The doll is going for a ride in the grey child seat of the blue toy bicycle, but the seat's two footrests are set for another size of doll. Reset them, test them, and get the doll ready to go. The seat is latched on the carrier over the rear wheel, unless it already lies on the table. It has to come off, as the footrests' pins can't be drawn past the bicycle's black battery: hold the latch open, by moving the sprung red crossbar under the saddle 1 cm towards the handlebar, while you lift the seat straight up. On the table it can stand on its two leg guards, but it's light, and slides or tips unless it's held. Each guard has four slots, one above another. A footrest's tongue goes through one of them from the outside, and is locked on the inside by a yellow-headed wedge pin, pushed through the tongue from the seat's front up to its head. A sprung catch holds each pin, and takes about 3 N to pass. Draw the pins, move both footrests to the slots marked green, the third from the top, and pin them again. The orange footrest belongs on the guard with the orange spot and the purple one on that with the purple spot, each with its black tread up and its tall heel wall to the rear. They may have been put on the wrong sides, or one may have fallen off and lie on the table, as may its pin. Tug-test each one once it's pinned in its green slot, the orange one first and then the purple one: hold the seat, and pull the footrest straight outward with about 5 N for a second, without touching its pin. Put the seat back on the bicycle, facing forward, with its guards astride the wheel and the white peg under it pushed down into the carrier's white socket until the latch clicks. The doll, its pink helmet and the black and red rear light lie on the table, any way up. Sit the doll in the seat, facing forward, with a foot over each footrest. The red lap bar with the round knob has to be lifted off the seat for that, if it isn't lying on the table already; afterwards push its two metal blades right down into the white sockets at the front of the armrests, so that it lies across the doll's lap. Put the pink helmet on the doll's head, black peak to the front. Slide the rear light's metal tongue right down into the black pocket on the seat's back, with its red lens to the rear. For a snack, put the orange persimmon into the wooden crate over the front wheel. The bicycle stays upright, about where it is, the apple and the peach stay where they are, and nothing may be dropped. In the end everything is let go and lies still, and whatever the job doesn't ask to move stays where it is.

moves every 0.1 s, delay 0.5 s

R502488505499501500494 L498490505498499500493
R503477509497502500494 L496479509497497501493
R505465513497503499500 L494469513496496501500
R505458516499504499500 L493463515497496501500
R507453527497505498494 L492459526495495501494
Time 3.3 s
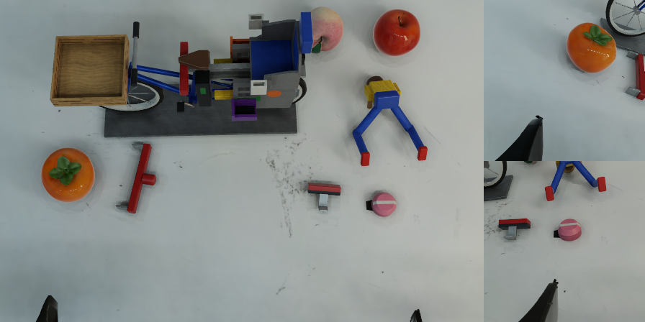C570 R571704269497541591599511499100 L426702273506541591595470508100

R510451538493507497494 L489458536491493501494
R508457543493506497492 L491465541491493501491
R506466544494506497495 L493474541492494502494
R503475541494505497500 L496481539492495503500
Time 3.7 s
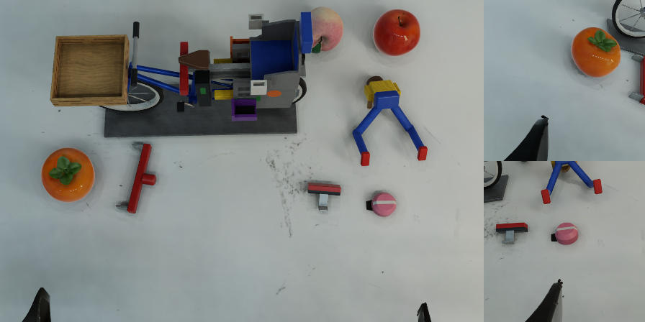C570 R572698271498546589599511496095 L425696275502546589595472512094

R502484528496503498500 L497489526494497502500
R493489527497501498500 L508494524495500502500
R485492530497500498500 L518499526495502503500
R482492532497500499500 L522500528495502503500
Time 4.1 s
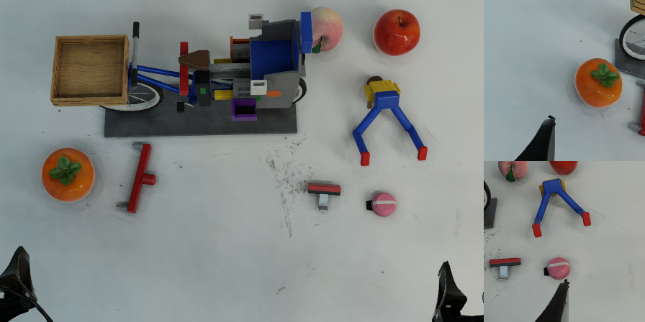C570 R575683284505553585599509488085 L422683288495554584594475521084

R479489532499500498493 L524498528497502504491
R475488532501499497493 L527497528498503505491
R472487533502499498500 L530496529499503505495
R481490523 L520496521500502503500
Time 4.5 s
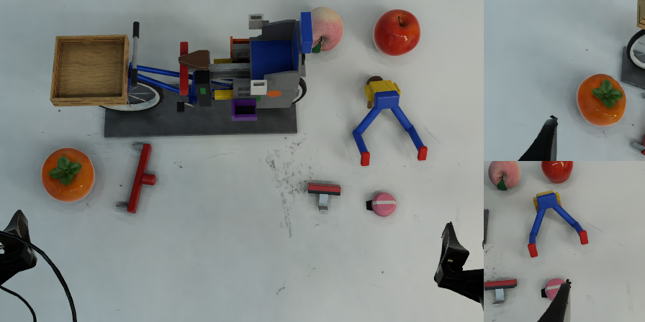C570 R574679292508557582599507486085 L423681295493560580595479524084

R481490523502499498487 L521497520501502503487
R478490525503499498487 L524497522501502504487
R472487531503498498494 L530497527501503504493
R480490523503499498500 L521497520501502503500
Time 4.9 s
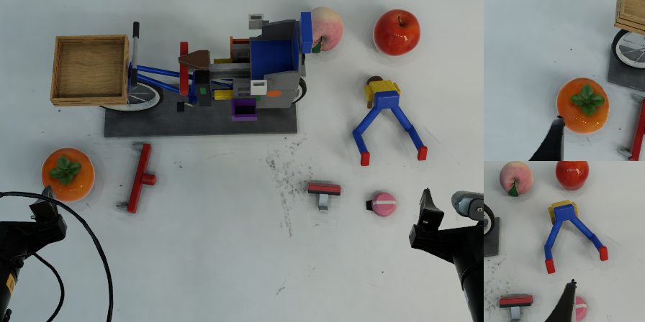C570 R565676304507558581599505488079 L433681305493563577597485521076

R480491523503499498485 L522499520501502503484
R477491525503499497485 L525500522501503504484
R471490530503498498492 L530501527501503505491
R479492522503499498500 L522500519501503504500
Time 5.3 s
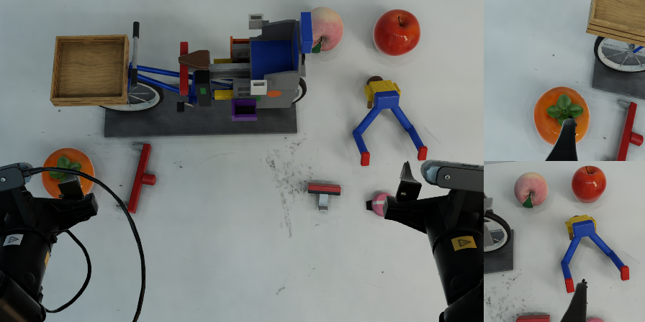C570 R559675311507557582599504489067 L440681311493563577598488519064

R478492522503499498488 L522501519501502503487
R475492524503498498488 L525503520501502503487
R470491529504498498493 L532504524502503504493
R478493521503498498500 L523502518502503503500
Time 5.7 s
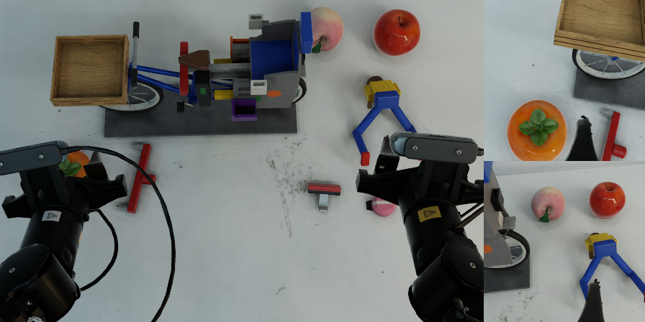C570 R551672319506555583600503491053 L449682318494562578598491515049

R478493521504498499493 L523503518502503503493
R475493524504498499494 L525504521502503503493
R471492528505498499500 L530505523503503503500
R477493521504498498500 L524504518502502503500
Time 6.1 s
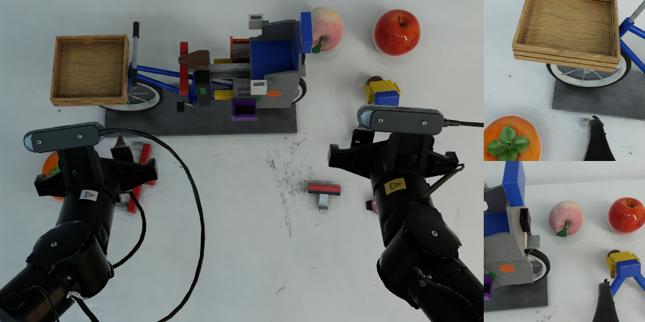C570 R542670328504553585600502495041 L459684325495562579599494511036

R482493518504498498500 L520503515502502502500
R485493517504498499500 L516503514502502502500
R485493517504498499500 L515503513502502502500
R486494515503498499500 L514502512502502501500
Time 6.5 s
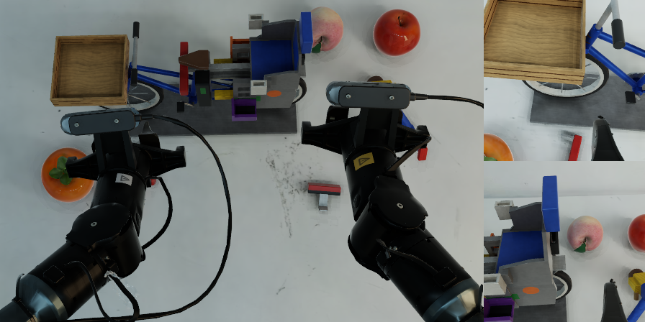C570 R535669335502550586600501497035 L466685330496561579600497508030

R487494512503498499500 L513501510
R489494510503498499500 L512500508502502501500
R490495509503498500500 L511500507
R490495509 L511500507
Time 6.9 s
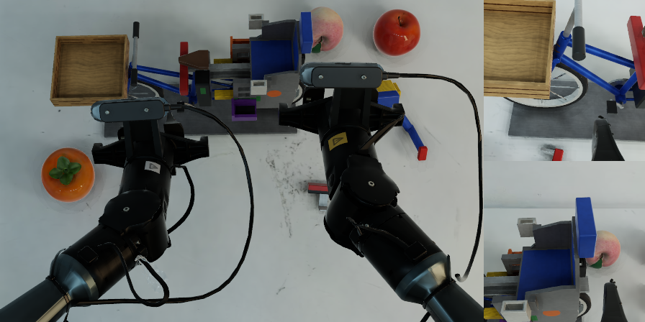C570 R529668341501548588600500499035 L472688334496560580600499505030

R490495508502498500500 L511500507
R490494508502498499500 L511500507502502500500
R492495506 L508499505
R494496504 L506498503
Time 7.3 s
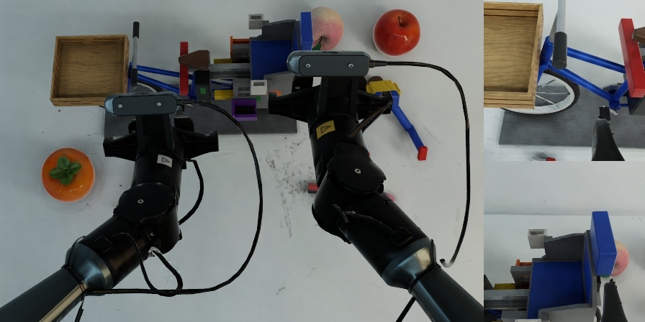C570 R526668344500546589600500500035 L475689337497559581600500504030

R496498502 L505498502
R497497502 L505498502
R497497502 L505498502
R497497502 L504498501
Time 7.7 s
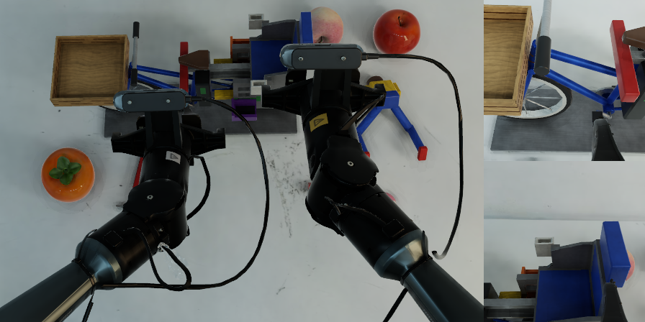C570 R524667347499545589600500501035 L477690339497558581600501504030

R498498501 L503499501
L502499500
hold
hold
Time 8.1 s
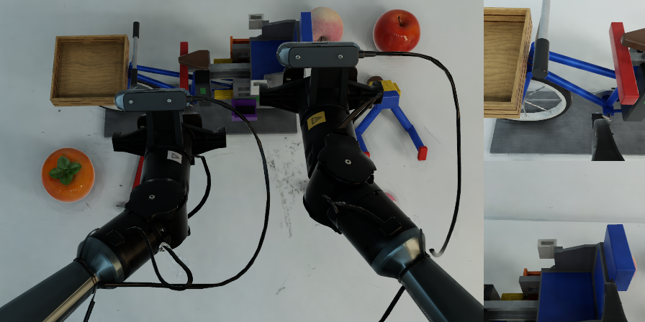C570 R523667347499545590600500501035 L477690339497558582600501503030

hold
hold
R498505511501500501500 L500505509
R498509521 L501510516
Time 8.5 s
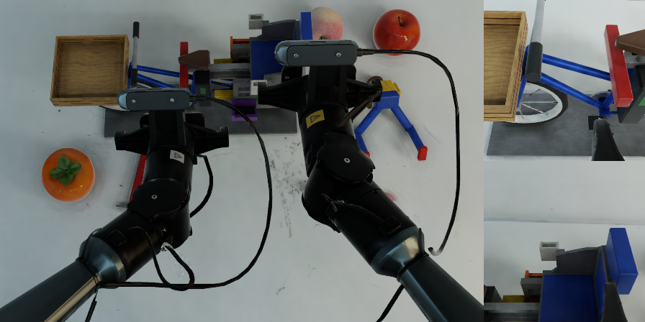C570 R523667347499544590600499502035 L478690339497557582600501503030

R497511525 L500512520501500500500
R501508522 L497511518
R503505519 L495508514
R503503516 L495505512
R503503514 L495504510
R503503511 L495504509
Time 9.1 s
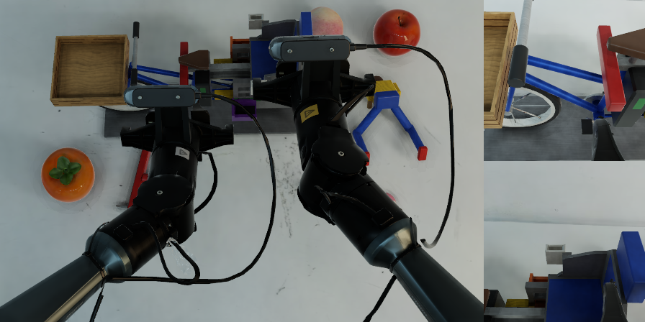C570 R521669352497544590600500503035 L480692342499557582600500501030

R503503510 L495504507
R503503510 L495504507
R503503510 L495503507
R504502509 L495503507
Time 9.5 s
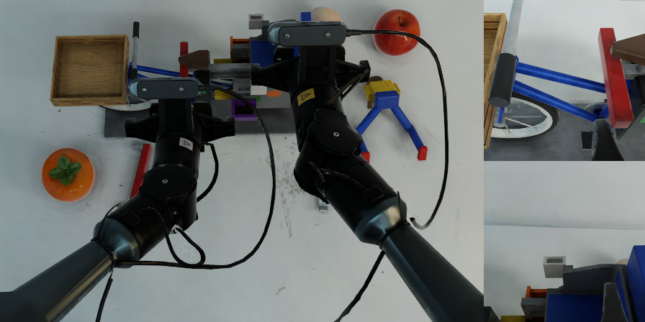C570 R521671357497544590600500503035 L480694346499557582600500501030

R504501506 L495501505
R504500503 L495501503
R504499502 L495500502
R504499501 L495500502
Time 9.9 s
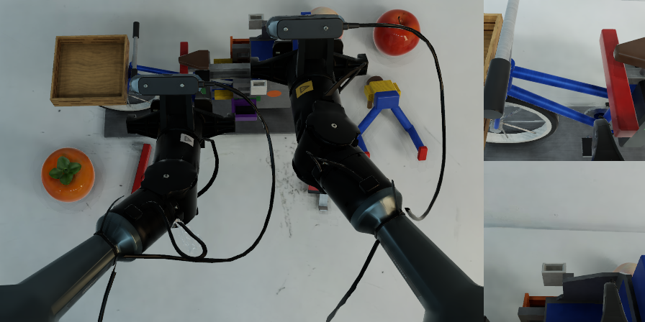C570 R520673360497544590600500503035 L480696348499557582600500501030

R503499501 L495500502
R502499501 L495500502
L496500502
L497500501
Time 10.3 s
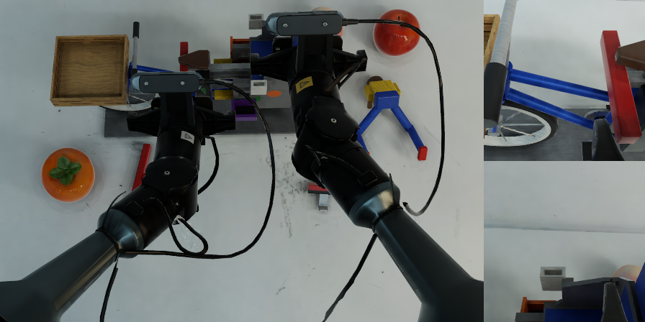C570 R521673361498544590600500503035 L480696349499557582600500501030

hold
hold
hold
R500500500501500500471
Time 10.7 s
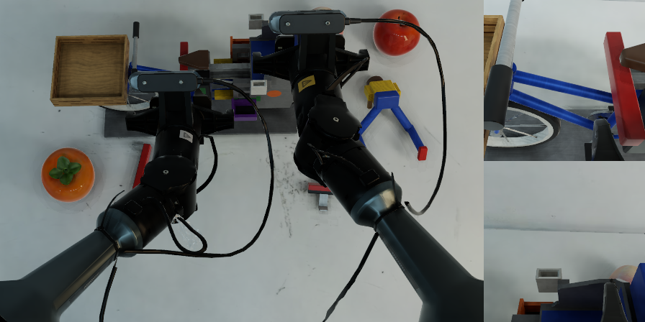C570 R521673361498544590600500502035 L479696349498557582600500502030

R500500500501500500471
R500500500501500500485
R499501499500499500493
R499501499500499500493
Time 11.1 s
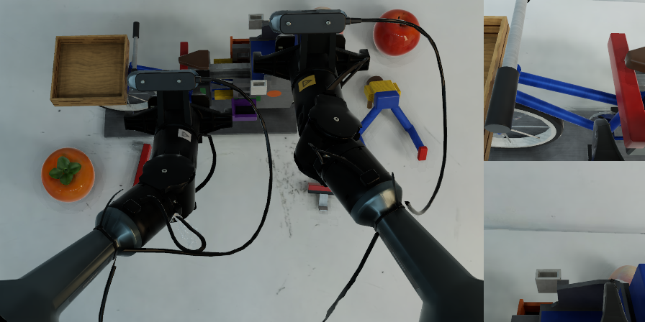C570 R521673361498544590600500502035 L479696349498556582600500502030

R499501499500499500493
hold
hold
hold
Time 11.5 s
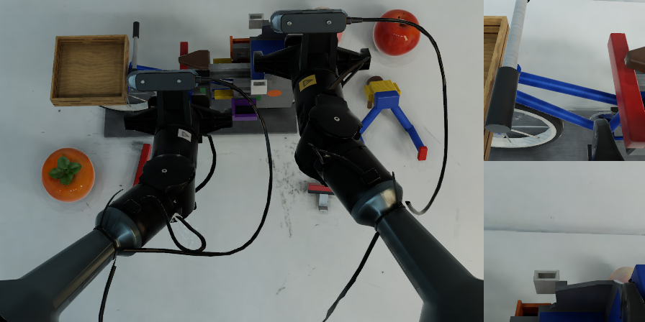C570 R522673362498543590600500502014 L479696349498556582600500502030

hold
hold
hold
hold
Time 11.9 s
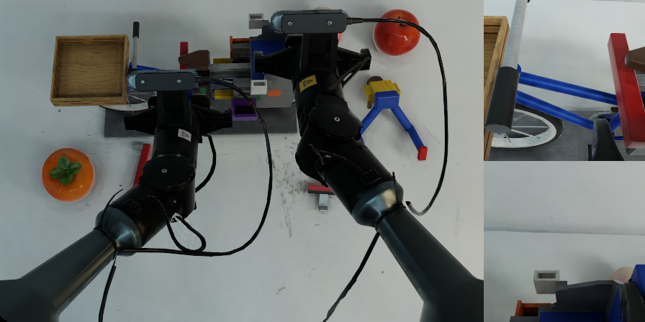C570 R522673362498543590600500502014 L479696349498556582600500502030

L496500500
L493500500
L491501499
L491500498
L491498498
L489497498
L491496499
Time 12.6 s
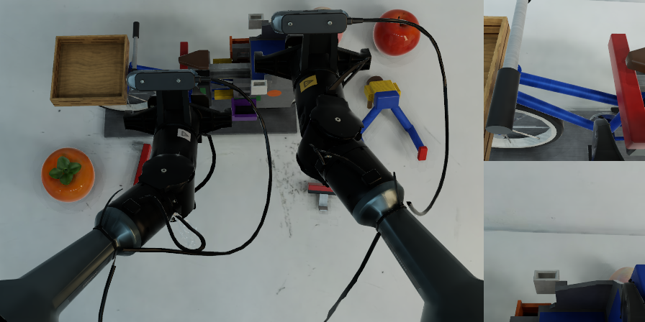C570 R522673362498543590600500503014 L479696350498557582600500502030

L491496499
L492497499
L492496499
L492496499
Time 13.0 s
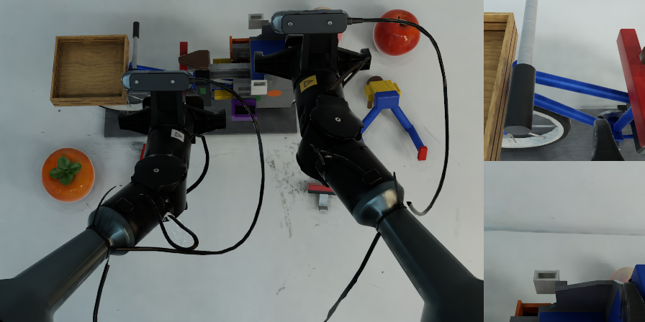C570 R522673362498543590600500503014 L477697350500557582600500500030

L492497499
L493497499
L495497500
L496498500
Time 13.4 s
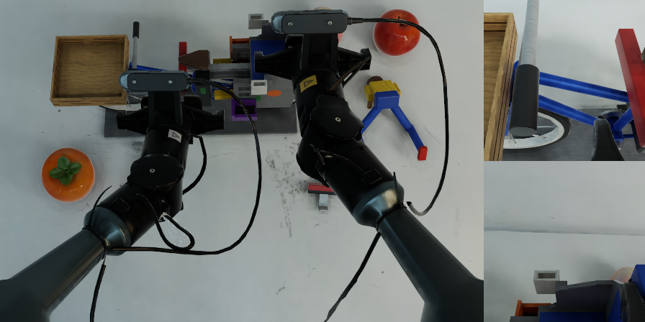C570 R522673362498543590600500503014 L477697350501557582600500499030

L496498500
L496498500
L497498501
L498499501
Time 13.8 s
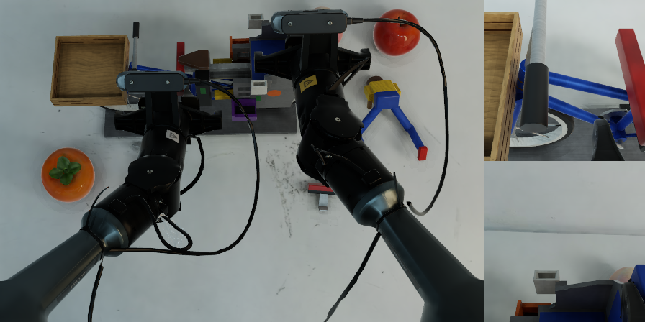C570 R522673362498543590600500503014 L476697349500557582600499500030

hold
hold
hold
L498499501
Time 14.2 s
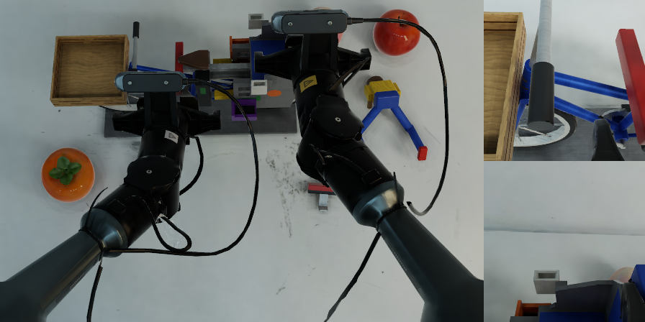C570 R522673362498543590600500503014 L475697349500557582600500501030

L497499501
L496499500
L496500500
R500497500 L497500500
R500495500 L497500500
R500492500 L498500500
R500490501 L498500500
R501487501 L498500500
R501485501 L498500501
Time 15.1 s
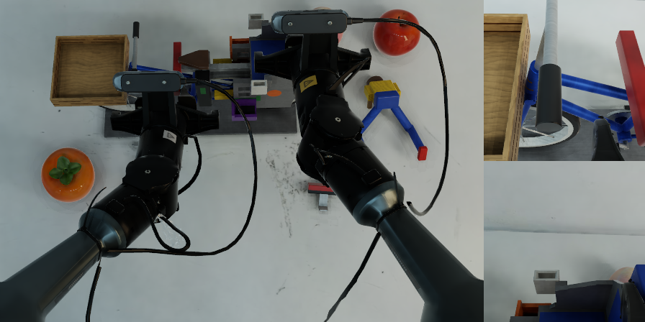C570 R522673362498543590600500503014 L475697349499557582600500501030

R501483501
R501481502
R502479502503501500490
R502476502503501501490
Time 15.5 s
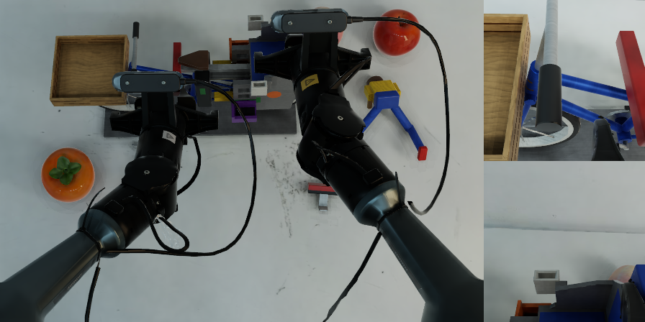C570 R522673361497545589600500503014 L475697349499557582600500501030

R502477501504501501490
R502477501504501501490
R502477501504501501490
R502477501504501501490
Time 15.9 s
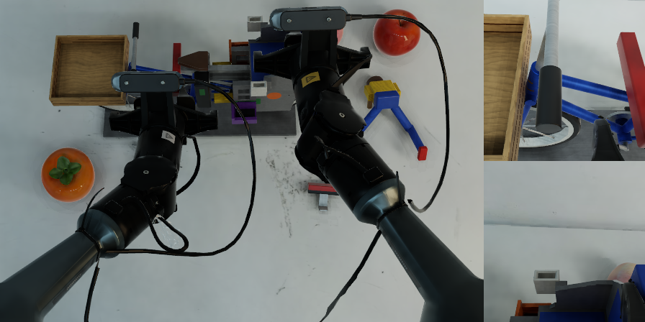C570 R521673361497546589600500503014 L474697349499557582600500501030

R502477501504501501490
R502477501505501501490
R501478501505501501490
R501482501504500501490
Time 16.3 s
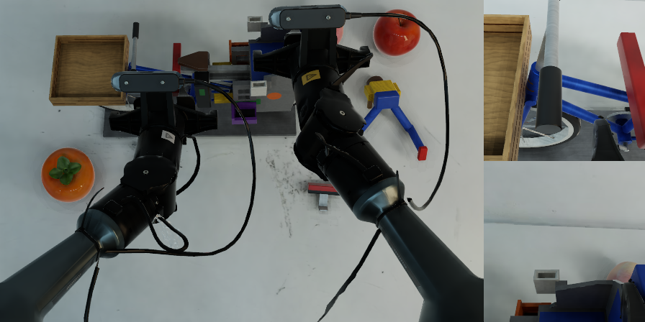C570 R521673362497547588600499503014 L474697349500557582600500501030

R500488501503500501490
R501493502
R501497501
hold
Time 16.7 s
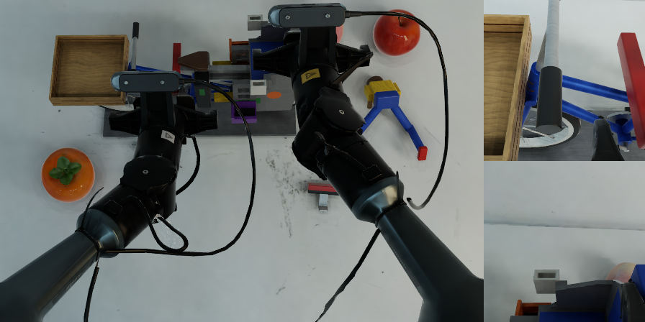C570 R521671361498546589600499503014 L474697349500557582600500501030

R500503501
R499503501
R499503500
R499503500
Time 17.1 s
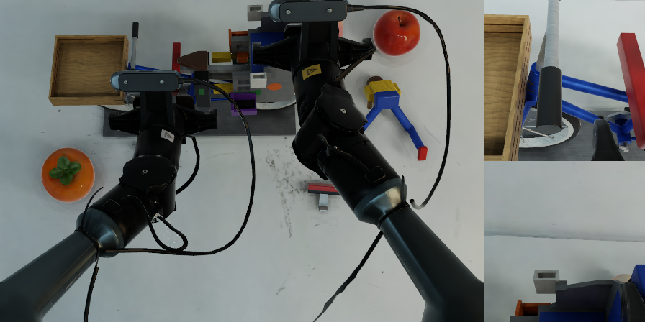C570 R521667362498543590600499503014 L474696349500557582600500501030

R499503500
R499503500
R500503500
R500503500
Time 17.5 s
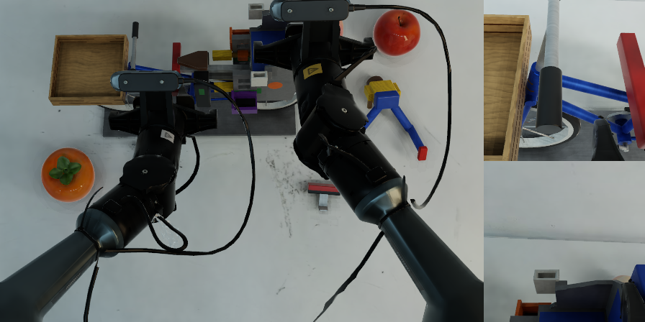C570 R522667362498543590600499502014 L474696349500557582600500501030

R500502500
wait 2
R500501498 L503500500
R500501496 L507500500
R500499496 L510500500
R500494497 L513500499
R499489497 L516501498
R499487497 L518501498
R500482497 L517502497500503499500
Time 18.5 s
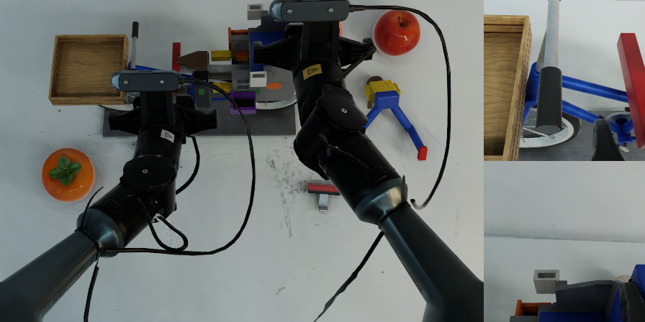C570 R522668362498543590600499503014 L474696350499557582600500501030

R500479497 L514502497499504499500
R500476497 L513503496499504499500
R500476498 L513503496499504499500
R500474497 L513503496500504499500
